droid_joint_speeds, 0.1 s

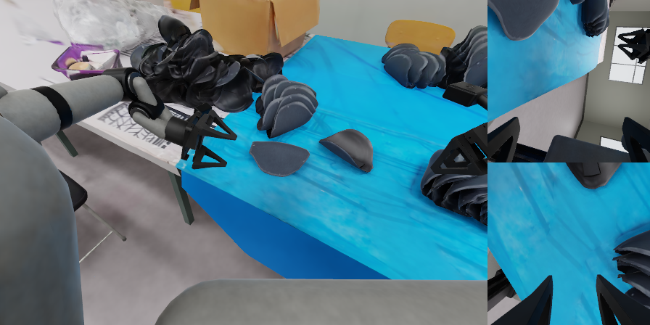R joints -77 99 -73 -125 77 52 -19, 363 -303 166, 29 25 -92, 46 -88 -10, 37. L joints -56 44 -54 -72 82 75 -63, 457 100 111, -22 -93 -29, -6 -29 96, 89. Torso joints 520. Base. Camera 64 59 483, 69 0 -72, 1 -100 0

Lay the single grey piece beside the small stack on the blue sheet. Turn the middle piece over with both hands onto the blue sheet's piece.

[0.00, 0.00, 0.00, 0.00, 0.00, 0.00, 0.00, 0.59, 0.00, 0.00, 0.00, 0.00, 0.00, 0.00, 0.00, 0.01, 0.000, 0.040, -0.031, 0.07]
